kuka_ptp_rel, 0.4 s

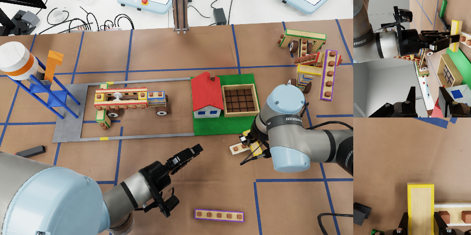R joints 88 -79 127 -137 -90 160, 444 -252 34, -1 0 -100, -31 95 0, 31. L joints -106 -125 -146 76 52 105, 374 -45 185, 56 -80 -20, -3 22 -97, 32. Camera 192 -19 828, 41 5 -91, 0 -100 -5

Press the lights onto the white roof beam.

R: PTP_REL {A1 -0.01, A2 -0.09, A3 0.01, A4 0.05, A5 0.00, A6 -0.01}
R: GRIP(0.3)
